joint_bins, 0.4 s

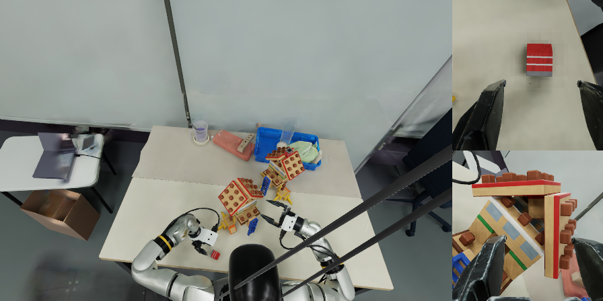R joints -12 -60 -6 -29 34 4 43, 282 -84 257, 51 86 -9, 70 -34 63, 50. L joints -42 75 -47 -16 -20 8 -77, 200 124 71, -21 -47 -86, -91 41 0, 51. Camera -103 78 1016, 66 -1 -75, 2 -100 3

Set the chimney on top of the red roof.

128 128 128 128 128 128 128 156 125 127 122 129 129 128 129 157
